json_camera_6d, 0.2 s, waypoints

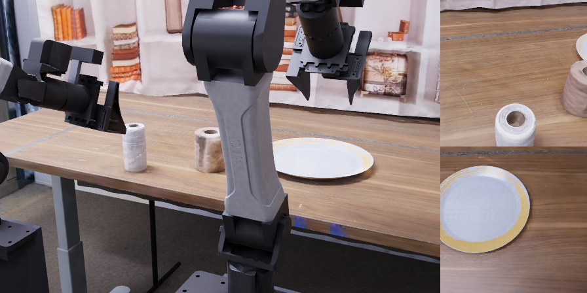R 188 -87 957, 32 44 84, 90 13 -42, 74. L -232 -39 1151, 55 9 83, 81 19 -56, 74. Camera 460, 0 -94 -33
{"right": {"position": [0.188, -0.087, 0.957], "rotation": [0.297, -0.886, 0.357, 0.898, 0.133, -0.419], "gripper": 0.074}, "left": {"position": [-0.232, -0.039, 1.151], "rotation": [0.209, -0.977, -0.028, 0.807, 0.189, -0.560], "gripper": 0.074}}

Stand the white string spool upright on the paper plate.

{"right": {"position": [0.188, -0.087, 0.957], "rotation": [0.297, -0.886, 0.357, 0.898, 0.133, -0.419], "gripper": 0.074}, "left": {"position": [-0.193, -0.033, 1.205], "rotation": [0.204, -0.978, -0.035, 0.807, 0.188, -0.560], "gripper": 0.074}}
